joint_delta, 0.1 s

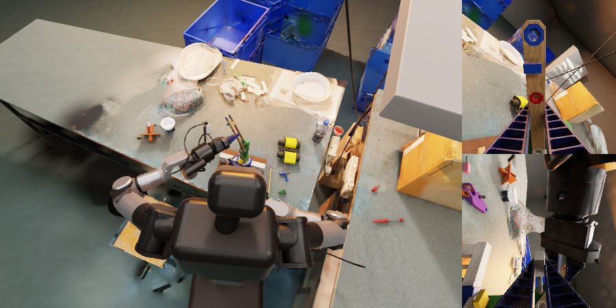R joints -25 -54 65 -133 63 37 -84, 361 15 193, 70 71 1, -1 0 100, 14. L joints -38 54 -43 -117 -6 14 -25, 481 -12 245, 69 -73 -1, -44 -43 79, 20. Camera -172 -22 1221, 49 3 -87, 8 -100 1

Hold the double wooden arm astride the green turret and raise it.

R497492492498484504500486 L497503498501503499499480
